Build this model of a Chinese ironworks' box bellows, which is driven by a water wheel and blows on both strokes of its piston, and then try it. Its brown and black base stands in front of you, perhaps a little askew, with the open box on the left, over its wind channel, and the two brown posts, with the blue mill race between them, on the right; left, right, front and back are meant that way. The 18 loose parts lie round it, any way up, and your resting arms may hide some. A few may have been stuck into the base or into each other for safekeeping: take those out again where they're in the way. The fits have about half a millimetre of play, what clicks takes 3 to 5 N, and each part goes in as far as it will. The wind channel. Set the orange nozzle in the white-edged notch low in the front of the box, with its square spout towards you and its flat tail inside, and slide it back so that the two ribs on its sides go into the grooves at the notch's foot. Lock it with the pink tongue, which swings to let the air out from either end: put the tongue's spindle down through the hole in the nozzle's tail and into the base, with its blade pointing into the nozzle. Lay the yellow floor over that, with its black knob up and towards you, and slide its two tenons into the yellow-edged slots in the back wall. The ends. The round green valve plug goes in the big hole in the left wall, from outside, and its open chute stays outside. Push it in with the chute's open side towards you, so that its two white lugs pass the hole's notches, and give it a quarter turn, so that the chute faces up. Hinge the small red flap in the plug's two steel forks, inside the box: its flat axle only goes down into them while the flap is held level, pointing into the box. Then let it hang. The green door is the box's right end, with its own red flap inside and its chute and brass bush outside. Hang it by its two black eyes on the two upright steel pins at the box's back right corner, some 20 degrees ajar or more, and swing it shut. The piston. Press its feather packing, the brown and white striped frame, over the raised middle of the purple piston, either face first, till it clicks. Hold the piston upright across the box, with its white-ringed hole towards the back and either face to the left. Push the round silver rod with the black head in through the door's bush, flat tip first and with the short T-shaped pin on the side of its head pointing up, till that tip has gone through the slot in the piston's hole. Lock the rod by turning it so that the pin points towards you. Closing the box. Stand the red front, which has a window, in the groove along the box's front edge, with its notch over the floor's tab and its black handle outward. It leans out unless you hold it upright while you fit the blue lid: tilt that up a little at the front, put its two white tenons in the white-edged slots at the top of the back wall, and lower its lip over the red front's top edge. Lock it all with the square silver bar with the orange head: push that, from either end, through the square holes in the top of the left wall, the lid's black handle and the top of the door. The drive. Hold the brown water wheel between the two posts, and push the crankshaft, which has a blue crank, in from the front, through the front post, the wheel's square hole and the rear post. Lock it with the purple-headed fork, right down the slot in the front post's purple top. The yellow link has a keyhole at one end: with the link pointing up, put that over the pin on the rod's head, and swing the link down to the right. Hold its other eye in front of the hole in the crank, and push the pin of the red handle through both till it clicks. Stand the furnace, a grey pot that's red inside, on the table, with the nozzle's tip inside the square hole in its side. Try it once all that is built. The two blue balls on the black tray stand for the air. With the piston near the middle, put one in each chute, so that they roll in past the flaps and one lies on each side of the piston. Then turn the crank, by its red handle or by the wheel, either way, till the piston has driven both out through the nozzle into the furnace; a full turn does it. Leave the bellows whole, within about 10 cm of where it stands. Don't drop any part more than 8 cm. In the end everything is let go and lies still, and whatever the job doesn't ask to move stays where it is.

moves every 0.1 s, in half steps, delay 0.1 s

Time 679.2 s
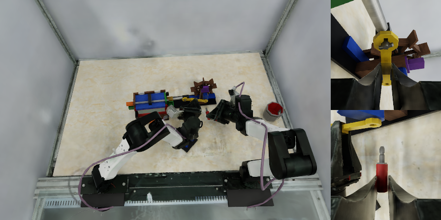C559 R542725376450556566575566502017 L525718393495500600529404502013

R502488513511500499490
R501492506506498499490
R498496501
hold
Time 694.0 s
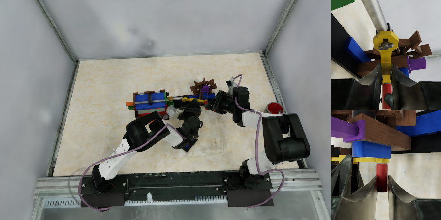C559 R540723388449551569575565508016 L525719393494500600531405502013

R501498511
R502496508
R502496508
R502498508 L503500496
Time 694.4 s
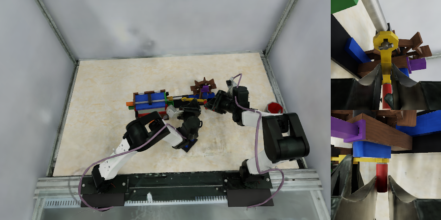C559 R540723388448551569575566508016 L524719393493500600530405502013

R504498507
R504496507
R504498507
R502498508
R504496507
R504498507
R504498507
R504498507
R504498507
R504498507
R503498505 L502500499
R501498502 L500500500
L500500500500500500524
L500500500500500500524
R504498503 L501498502500500500522
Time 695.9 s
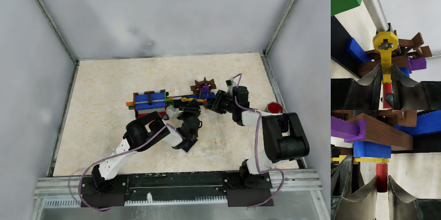C559 R540723388448551569575566508016 L525720392495501600533406503034

R504498503 L500486509502498495500
R504498503 L494480516503496492500
R504498503 L493478517505494491500
R505498502 L496478515505496491500
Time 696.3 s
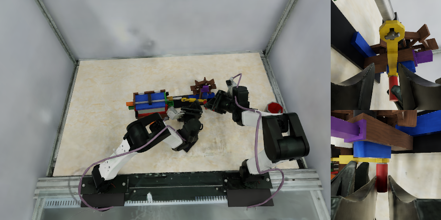C559 R540723389448551569575565508016 L525722391496502600535406503036

R505500502 L498476496505496491500
L500476478505496491500
L500476478505496491500
R499498498 L496474469503496492500
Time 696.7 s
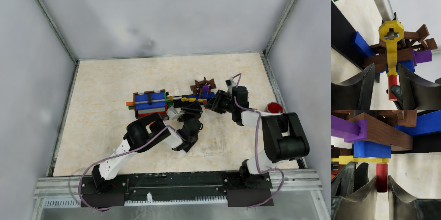C559 R540723389449551569576565508016 L525721390496501600533406503036

L493472463504496494500
R497500499 L490470461502496495500
R496500497 L490460469505496491500
R496498497 L489452474504496489500
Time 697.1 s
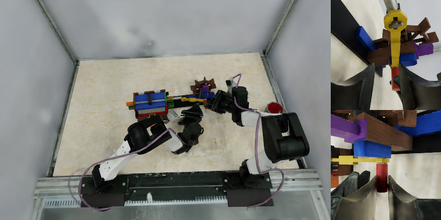C559 R540723389449550570576565508016 L526722386497502600536407503036

R494500496 L489450477504494489500
R494500496 L488456479504494489500
R496500497 L489460478505496491500
L489466478503496492500
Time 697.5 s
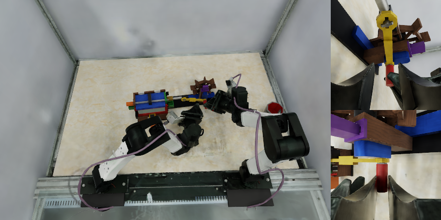C559 R540723389450550570576565508016 L525719384496501600534406503036

L489468478503496492500
R496500497 L490462480503496492500
R496500497 L492462484503496492500
L491466487503496492500
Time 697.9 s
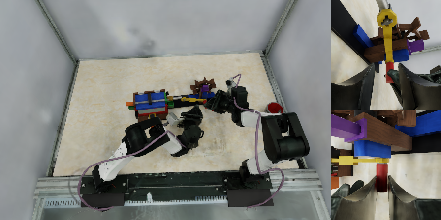C559 R540723389450550570576565508016 L525719382496501600534406503036

L490470489503496492500
L492472488503496492500
L493472490503496492500
L493470490503496492500
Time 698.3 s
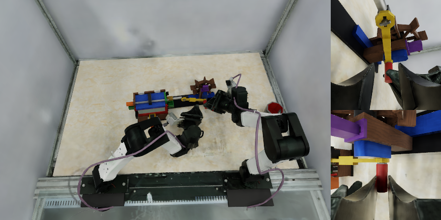C559 R540723389450550570576565508016 L524719382496501600534406503036

L494472492503496492500
L496480495502498495500
L497492499
hold
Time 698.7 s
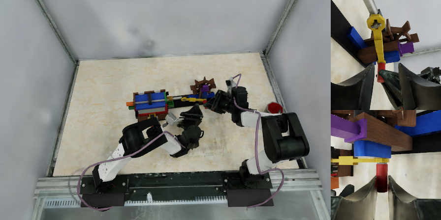C559 R540723389450550571576565508016 L524714381494500600531405502036

L500506500
L500504500
L500504500
L500504500
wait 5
R498500496
R497500495
R496500493
R496500491
R496500491
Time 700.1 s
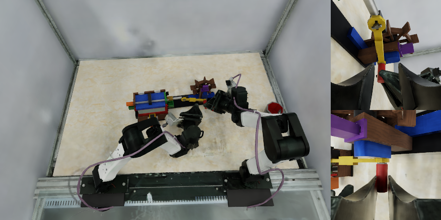C559 R540723389451551571576564507016 L524715381494500600531405502036

R496500491
R496500493
R496500493
R496502493
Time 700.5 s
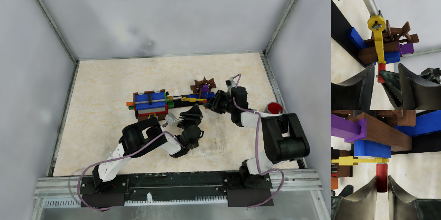C559 R540723389451551571577564507016 L524715381494500600531405502036

R496500493
R497502495
R496502495
R496502495
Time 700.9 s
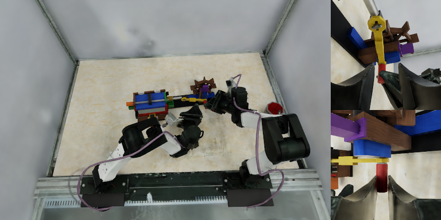C559 R540723389452551571577564507016 L524715381494500600531405502036

R496500495
R496502495
R496502495
R496502495
R496502495
R496502495
R496500495
R496502495
R495500494
R494502492
R496500491
R496502493
